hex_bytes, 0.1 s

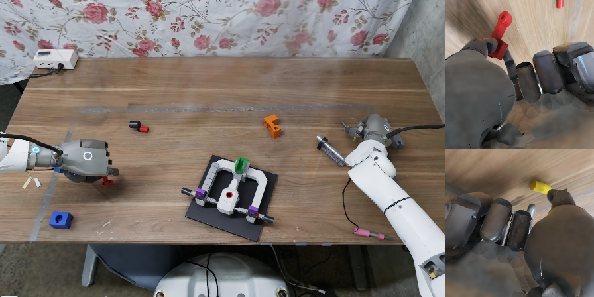R 421 831 623, -15 86 49, -94 3 -34, 26, tips -51 -136 238, -49 -170 238, -18 -133 140, 0 -134 138, 15 -145 126. L -322 778 421, -7 93 36, 90 -10 42, 8, tips -56 154 214, -58 172 215, -27 150 121, -12 153 121, 8 162 108. Camera 866, 0 84 55, 100 0 0

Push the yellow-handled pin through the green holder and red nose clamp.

80B80283B800800800B38800800800800800800800800800800800800800800800800800800800800800FFF800800800800800800800800800800800800800800800
